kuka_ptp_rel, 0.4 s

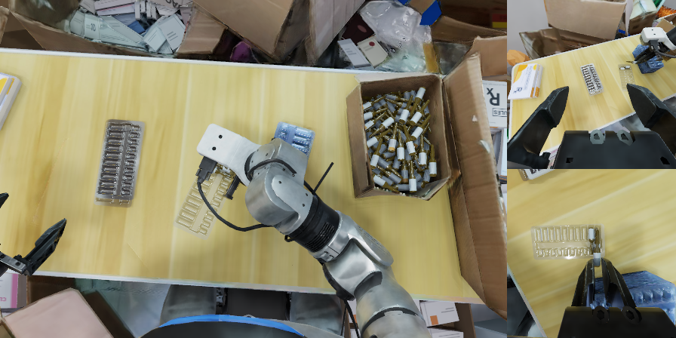R joints -45 -1 42 -1 -28 83 60, 266 31 55, 16 37 -91, 91 -41 -1, 9. L joints 35 44 73 -44 -42 64 -60, 166 281 207, 75 -32 -58, -37 -93 4, 81. Camera 113 -3 753, 22 1 -98, 4 -100 0

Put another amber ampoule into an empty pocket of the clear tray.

R: PTP_REL {A1 2.46, A2 2.53, A3 1.01, A4 1.73, A5 -7.52, A6 -1.75, A7 4.43}
R: GRIP(2.9)
L: GRIP(82.0)
